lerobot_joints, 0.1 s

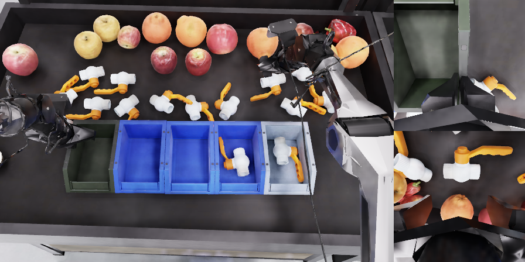R joints 6 147 -124 2 43 -11, 609 -233 104, 49 5 -87, -25 97 -8, 86. L joints 2 117 -63 0 34 3, 377 310 77, 15 -1 -99, 0 100 -1, 2. Camera -3 1 845, 48 0 -88, 0 -100 1
{"right_j1.pos": 5.5, "right_j2.pos": 147.0, "right_j3.pos": -123.9, "right_j4.pos": 1.8, "right_j5.pos": 42.7, "right_j6.pos": -11.2, "right_grip.pos": 100, "left_j1.pos": 2.0, "left_j2.pos": 116.8, "left_j3.pos": -63.3, "left_j4.pos": -0.5, "left_j5.pos": 34.1, "left_j6.pos": 3.2, "left_grip.pos": 3}

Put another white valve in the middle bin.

{"right_j1.pos": 4.9, "right_j2.pos": 148.8, "right_j3.pos": -123.5, "right_j4.pos": 3.2, "right_j5.pos": 41.2, "right_j6.pos": -12.5, "right_grip.pos": 100, "left_j1.pos": 2.0, "left_j2.pos": 117.2, "left_j3.pos": -62.8, "left_j4.pos": 0.2, "left_j5.pos": 33.5, "left_j6.pos": 3.0, "left_grip.pos": 0}
